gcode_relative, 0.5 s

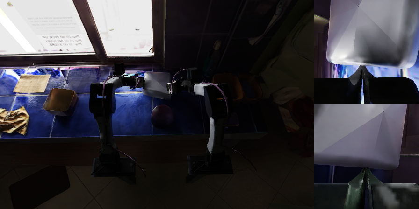R 488 -75 50, 40 77 -50, 69 10 72, 0. L 509 114 51, 30 -83 -48, -81 4 -58, 0. Camera -175 18 983, 48 0 -88, -2 -100 -1

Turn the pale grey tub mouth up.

T1 G91 G1 X0.3 Y-0.1 Z0.1 A-0.3 B-0.1 C-0.1 S0.0
T2 G91 G1 X0.1 Y0.7 Z-0.2 A0.2 B-0.2 C0.0 S0.0
